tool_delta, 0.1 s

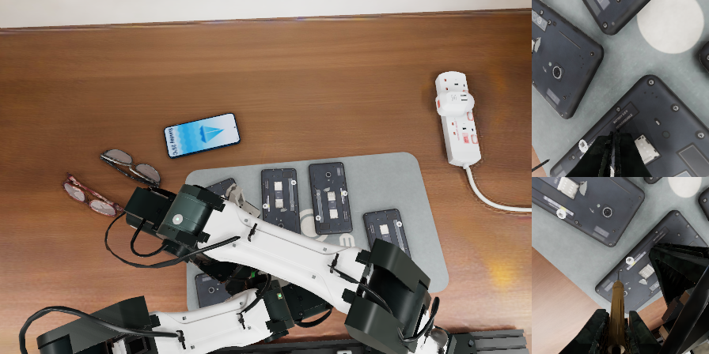R -90 767 134, 2 100 -1, 82 -2 -57, 10. L -33 861 120, -18 86 48, 73 44 -52, 0. Camera 886, -1 94 34, 100 1 0

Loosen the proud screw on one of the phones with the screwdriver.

R497500502501500501490 L499502501499499500500
